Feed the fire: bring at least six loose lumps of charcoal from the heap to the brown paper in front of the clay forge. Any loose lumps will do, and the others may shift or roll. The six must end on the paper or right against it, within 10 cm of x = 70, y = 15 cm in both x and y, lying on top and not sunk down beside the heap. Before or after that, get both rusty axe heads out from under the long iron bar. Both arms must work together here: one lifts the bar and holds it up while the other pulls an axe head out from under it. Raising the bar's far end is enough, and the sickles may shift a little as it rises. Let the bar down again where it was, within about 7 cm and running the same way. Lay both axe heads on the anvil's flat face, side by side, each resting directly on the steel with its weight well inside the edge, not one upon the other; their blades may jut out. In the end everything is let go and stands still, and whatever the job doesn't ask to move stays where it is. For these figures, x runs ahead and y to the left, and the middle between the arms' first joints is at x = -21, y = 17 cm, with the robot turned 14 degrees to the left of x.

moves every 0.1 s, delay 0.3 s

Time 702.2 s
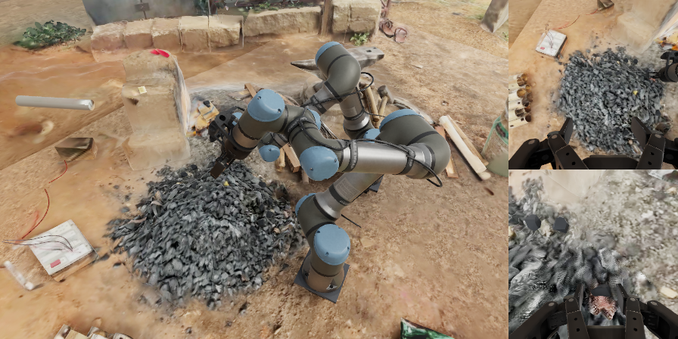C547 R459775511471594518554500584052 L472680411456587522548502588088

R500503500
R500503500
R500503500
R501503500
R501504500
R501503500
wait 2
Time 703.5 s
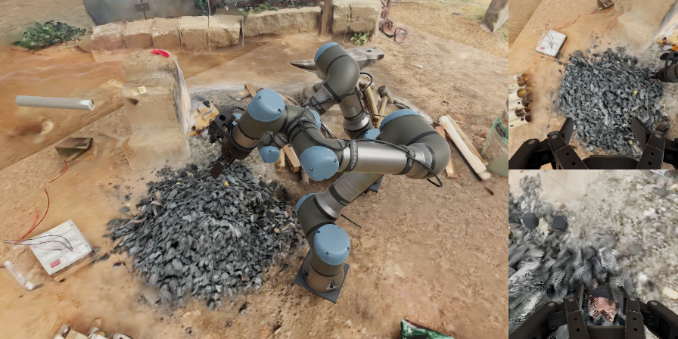C547 R459777511471594518554500584052 L472680411456587522548502588088

R500499500500500500463
R500499500500500500463
R500493500
R500487500
R496470512
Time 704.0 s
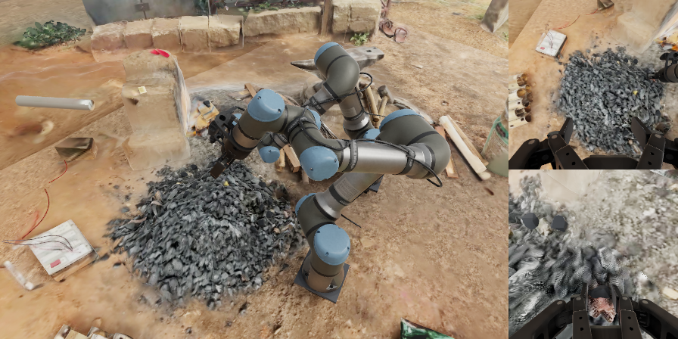C547 R459777511471594518554500584037 L472680411456587522548502588088

R492458524
R488453540
R487457546
R486461551
R487460551
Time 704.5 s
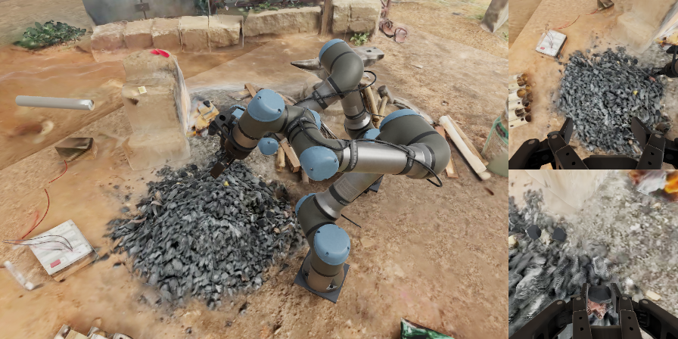C547 R458767517472594518554500584037 L472680411456587522548502588088

R487461551
R487460551
R486461550
R487463550
R491477532
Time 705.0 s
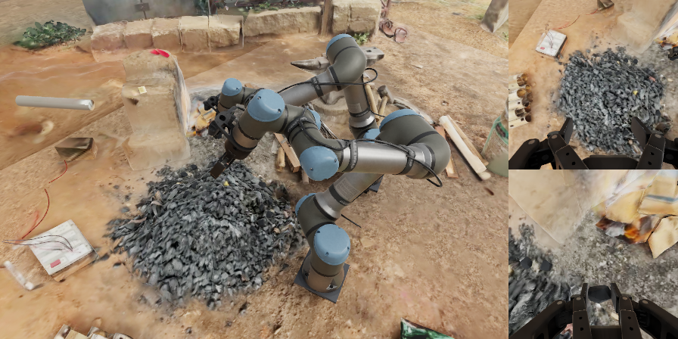C547 R452749539472594518554500584037 L472680411456587522548502588088

R496490515
hold
hold
hold
R494503512499504500490
